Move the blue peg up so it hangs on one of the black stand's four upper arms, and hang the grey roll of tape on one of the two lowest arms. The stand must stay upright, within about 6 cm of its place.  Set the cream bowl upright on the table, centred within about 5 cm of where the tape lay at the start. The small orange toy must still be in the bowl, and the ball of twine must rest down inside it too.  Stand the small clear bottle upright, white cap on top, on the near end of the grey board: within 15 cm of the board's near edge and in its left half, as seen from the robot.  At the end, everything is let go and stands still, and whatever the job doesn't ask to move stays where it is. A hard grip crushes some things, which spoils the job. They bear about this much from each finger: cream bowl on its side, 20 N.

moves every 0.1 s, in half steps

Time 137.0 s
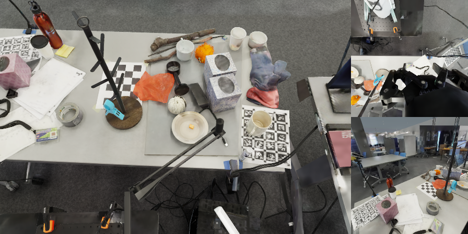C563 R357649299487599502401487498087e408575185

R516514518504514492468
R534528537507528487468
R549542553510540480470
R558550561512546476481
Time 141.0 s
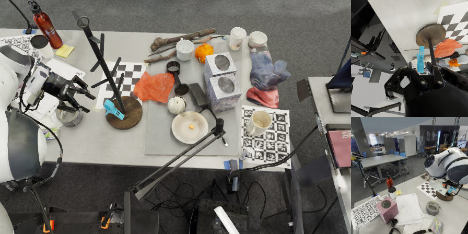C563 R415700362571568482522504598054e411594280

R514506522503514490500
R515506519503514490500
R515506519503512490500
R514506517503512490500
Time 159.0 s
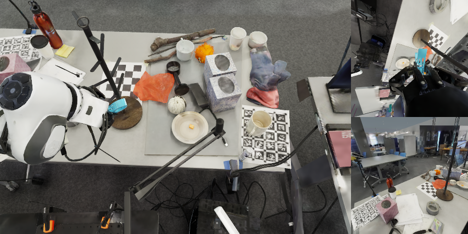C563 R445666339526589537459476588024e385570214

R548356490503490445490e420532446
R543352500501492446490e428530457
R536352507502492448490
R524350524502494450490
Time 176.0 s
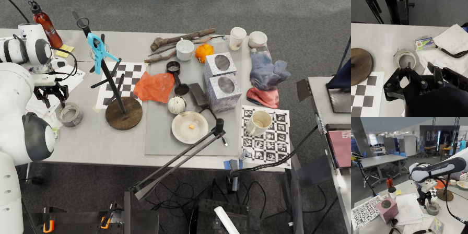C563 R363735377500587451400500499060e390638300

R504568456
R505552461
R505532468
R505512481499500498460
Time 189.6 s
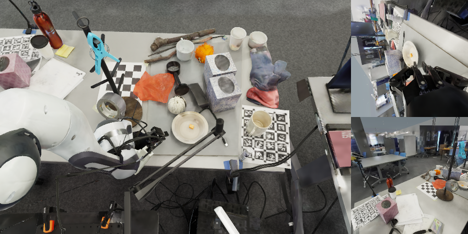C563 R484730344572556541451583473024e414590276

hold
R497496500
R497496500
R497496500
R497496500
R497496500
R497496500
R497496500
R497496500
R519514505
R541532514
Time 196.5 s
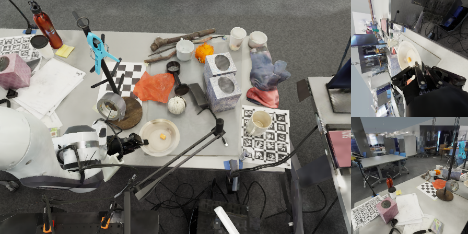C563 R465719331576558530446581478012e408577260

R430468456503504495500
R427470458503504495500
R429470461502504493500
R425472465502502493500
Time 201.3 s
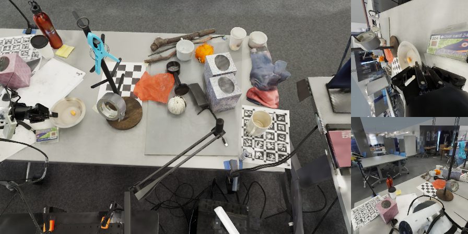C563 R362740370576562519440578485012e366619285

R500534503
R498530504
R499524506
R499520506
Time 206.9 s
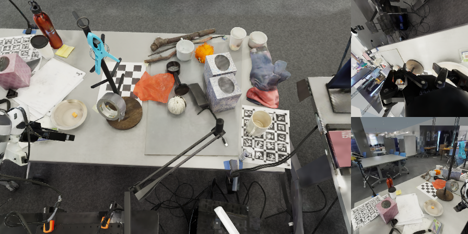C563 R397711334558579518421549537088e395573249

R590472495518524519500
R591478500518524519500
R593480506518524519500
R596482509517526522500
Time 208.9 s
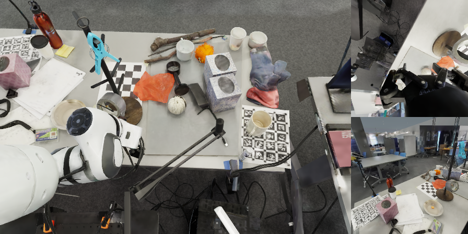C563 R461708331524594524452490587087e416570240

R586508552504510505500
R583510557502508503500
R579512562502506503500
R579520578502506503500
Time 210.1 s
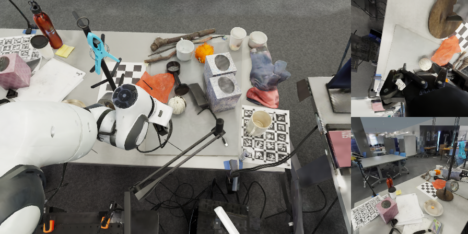C563 R481716356522594527461483591087e424582264

R548536604
R541534592
R539534586
R536532579
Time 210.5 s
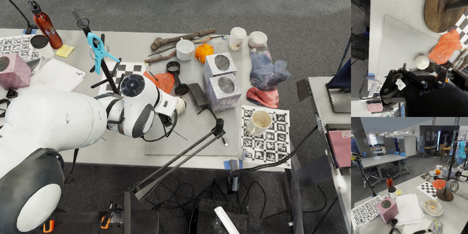C563 R485719366522594527461483591087e427588271

R533528571
R530526565
R527522557
R522520551
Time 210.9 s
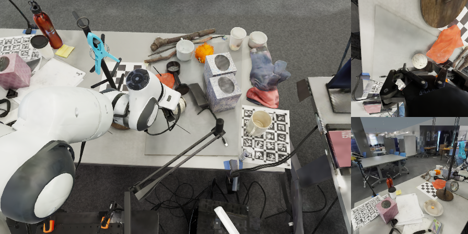C563 R487721372522594527461484591087e428593275

R520518545
R519518544
R518518542
R516518540
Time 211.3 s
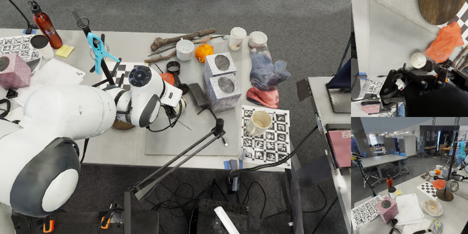C563 R488722376523594526461484591087e429595277

R516516536
R513514530
R510514525
R510512523
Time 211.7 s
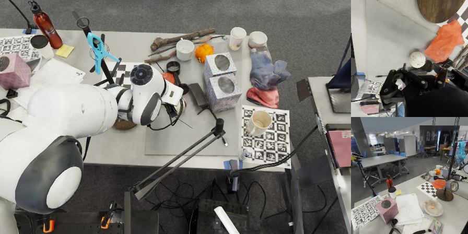C563 R489723377522594526461484591087e429597278

R509510521
R509506521
R508502519
R507498515
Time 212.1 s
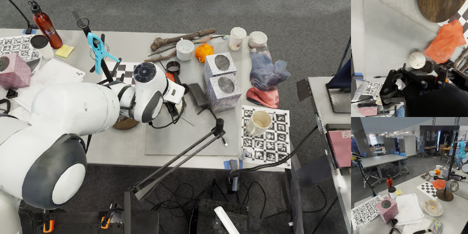C563 R490724379521595525460485591087e430599280

R503496508
R501496502
R499496498
R498498497
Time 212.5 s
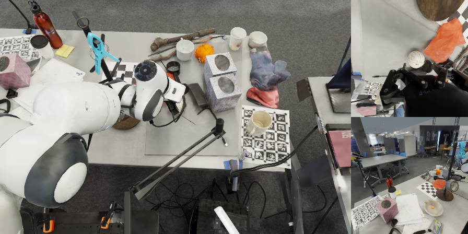C563 R490724380521594525460485590087e430600281

R498498497
R498498497
R498498497
R498498497
R498498497
R498498497
R498498497
R509524505499494496500
R519550515498488491500
R524566522499488488500
R532576531500490487500
R534574534501494489500
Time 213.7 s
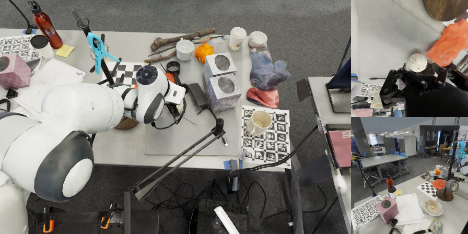C563 R491732381521595525456487589087e431604283

R535570536503494490500
R535564536503496490500
R537560534504496492500
R535550531502496493500
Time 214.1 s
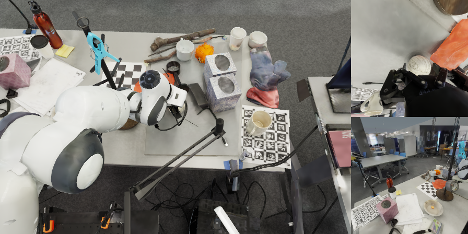C563 R493741383522594524456488589087e433612287

R531540527502496493500
R524526524503496495500
R519516521503496495500
R515510516503498495460
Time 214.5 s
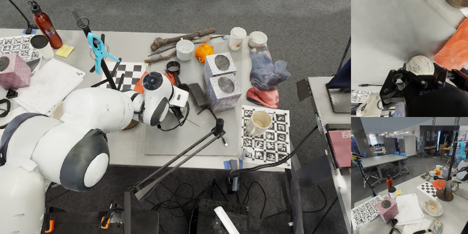C563 R495744385523594524455488589086e434616289

R512506516503498495460
R513506513503498495460
R510510510502498496460
R509510508502498496460
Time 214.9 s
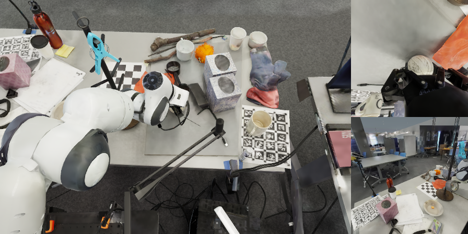C563 R496744386523594525455487588077e434616289

R509508505502498496460
R507508502
R504508499
R503508498
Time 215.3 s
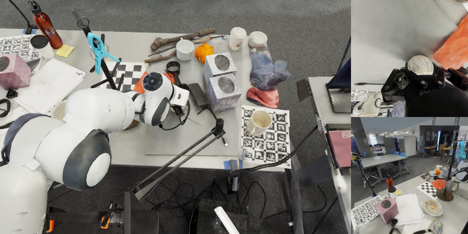C563 R497744387525593527454487588077e435617290

R502506496
R502504496
R500504497
R499504496
R499504496
R496480485
R490456475
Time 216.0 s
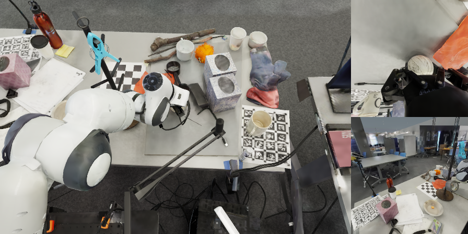C563 R497744387525593527454487588077e435617289

R485432461
R477410452
R468394436498504504490
R461386424499508506490
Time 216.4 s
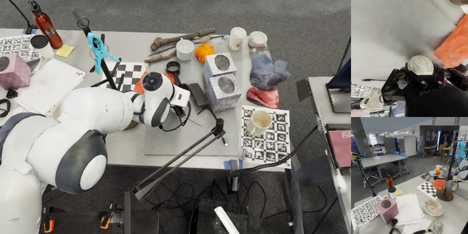C563 R497738383525593526455487588077e434611287

R455398403499514508490
R451412389497520512490
R449426383497522512490
R448432381498524514490
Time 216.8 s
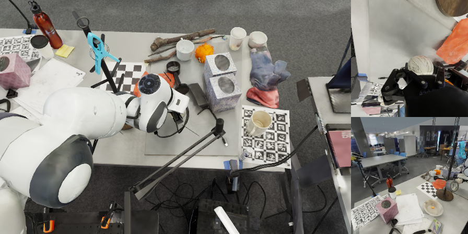C563 R495731371524594523463487592077e432600280

R446436382500524516490
R445436383500526516490
R450442410501520514490
R445442411501520514490
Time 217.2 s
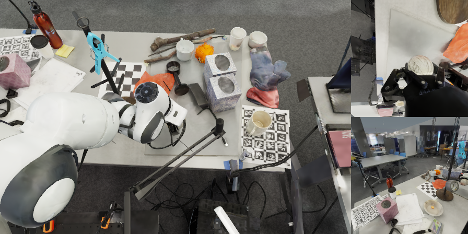C563 R492727357522596519473487595077e429592273

R441444409501522514490
R438444404501524514490
R425444404501526514490
R412444406501526517490
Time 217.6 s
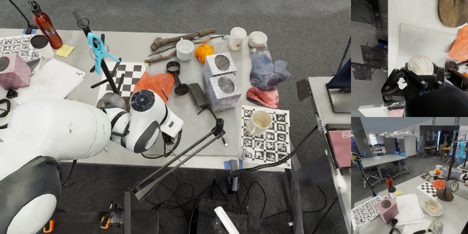C563 R488725346520597516484487598077e426586267

R409448419502524516490
R396452429502522516490
R388458435501522514490
R387462443501520514490
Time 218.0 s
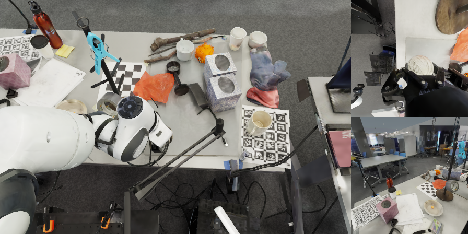C563 R478723338517598514495487599076e421580261

R381464451500518513490
R379466455499516511490
R378468458499516511490
R403468464500512510490
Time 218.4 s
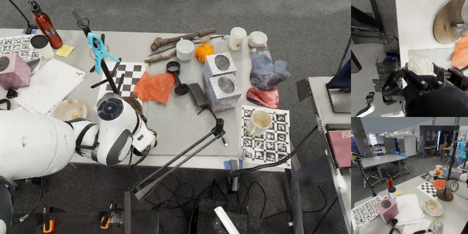C563 R464722334515598512503487599076e416577257

R405468463500512510490
R403470464499512508490
R391470461499514508490
R409470467499510508490
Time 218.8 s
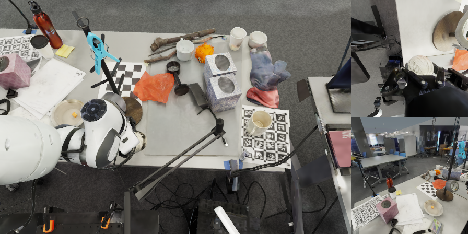C563 R452722332514598511509488599076e413575254

R405470465500512510490
R405472463500514510490
R395472460499514511490
R412472465499510508490
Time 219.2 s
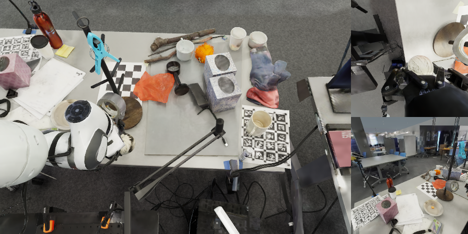C563 R441723330512599509515489598076e411573251

R405472470499510508490
R399472472499512508490
R391474474497514510490
R385476483497516510490
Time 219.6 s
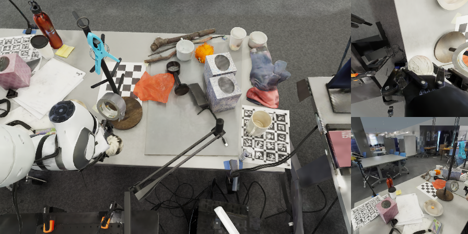C563 R429723329510599508521490597076e409573249

R383478493497516510490
R394478497497514510490
R400480512497516510490
R404480527497516510490
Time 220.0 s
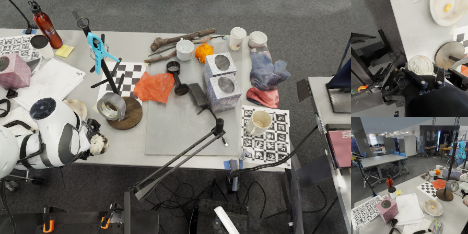C563 R415723330508599507528491596076e405573250

R410484535497516510490
R412492546495516509490
R416498555493516508490
R415500564493516508490
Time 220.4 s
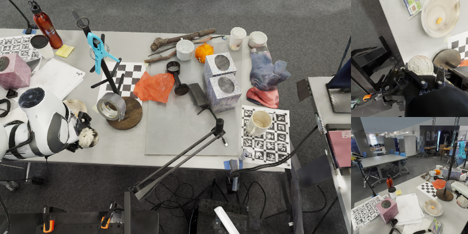C563 R405722338506600506534492594076e402574253

R436498548495512506490
R434500549495512506490
R434498552493514508490
R424498562495516509490
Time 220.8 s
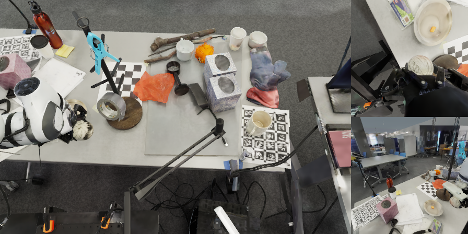C563 R398724346506600504539494592076e399578260

R433494547495512509490
R430496550493512508490
R427496552493512508490
R420494563495514509490
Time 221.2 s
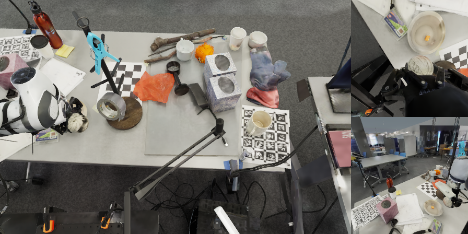C563 R391726355505600503543495590076e396582266

R431492549495512509490
R430494550495512509490
R427496552493512508490
R420496560495514509490
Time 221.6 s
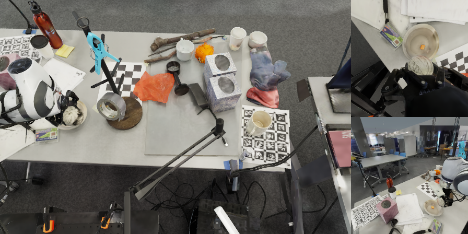C563 R384727364503600502548497588076e392587272

R419508558495514509490
R422522553495512509490
R440516534495510509490
R455526520493506508490
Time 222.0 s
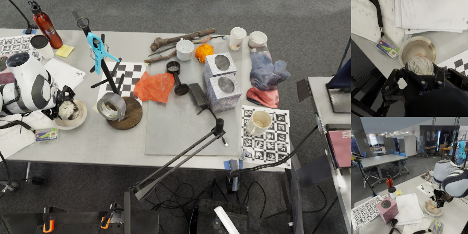C563 R377732372502600501552498586076e389594279

R463526508495506506490
R467524503496504508490
R467510500496504508490
R467504500499504508490
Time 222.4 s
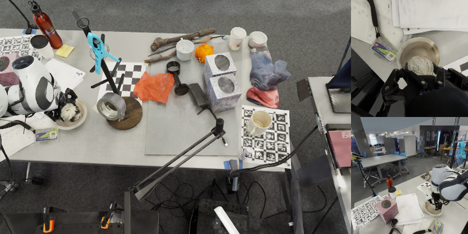C563 R376739372503600499552499585076e388599282

R468500502499504508490
R470498501500504510490
R470498501502502509490
R472500499502502509490
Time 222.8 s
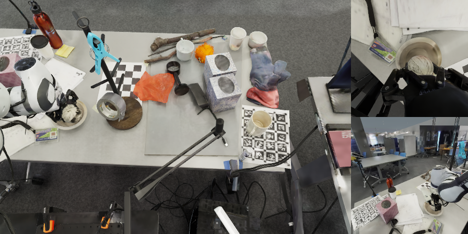C563 R376741373503600499553500585076e387600284

R470500498502502509490
R470506498502502509490
R470508498502502509490
R470508498501502507490
R470508498499502508490
R472508497499502508490
R472508497499502508490
R472508497499502508490
R472508497499502508490
R472508497499502508490
R471508495499502508490
R471508495499502508490
R471506495499502508490
R471506495499502508490
R471506495499502508490
R471506495499502508490
R471506495499502508490
R471506495499502508490
R471506495499502508490
R471500495499502508490
R469494496499502508490
R468488497499502508490
R466482499499502508490
R468482497499502508490
R466484496499502508490
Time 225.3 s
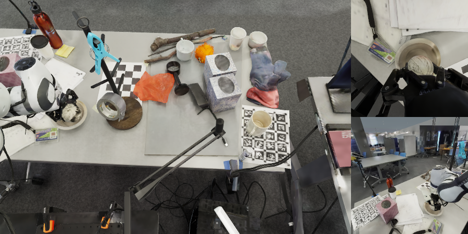C563 R376742374503600499553499585076e387601284

R468490495499502508490
R468494495499502508490
R466500496499502508490
R466506496499502508490
R466506496499502508490
R466506496499502508490
R466506496499502508490
R466506496499502508490
R466506496499502508490
R466504496499502508490
R466504496499502508490
R468504495499502508490
R468504495499502508490
R468504495499502508490
R468504495499502508490
R468504495499502508490
R468504495499502508490
R468496495499502508490
R468488495499502508490
R468488495499502508490
R467488493499502508490
R467488493499502508490
R467488493499502508490
R467488493499502508490
R467488493499502508490
R471490492498502507490
